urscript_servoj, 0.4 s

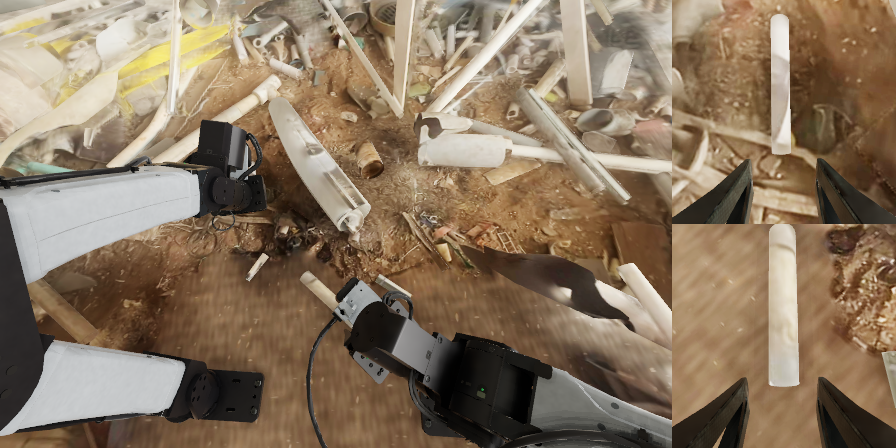R joints 65 55 19 -21 8 12, 118 -27 45, 36 44 -82, 78 -63 0, 47. L joints -6 93 47 -15 -9 -15, 364 216 43, 49 10 -87, 20 -98 0, 44. Camera 54 2 544, 45 4 -89, 5 -100 -1
servoj([1.1420, 0.9546, 0.3291, -0.3616, 0.1440, 0.2109]) # right
rq_move(133) # right
servoj([-0.1064, 1.6265, 0.8261, -0.2692, -0.1509, -0.2699]) # left
rq_move(141) # left

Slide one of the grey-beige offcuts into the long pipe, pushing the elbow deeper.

servoj([1.1294, 1.0456, 0.2789, -0.2072, 0.1354, 0.1910]) # right
rq_move(132) # right
rq_move(143) # left
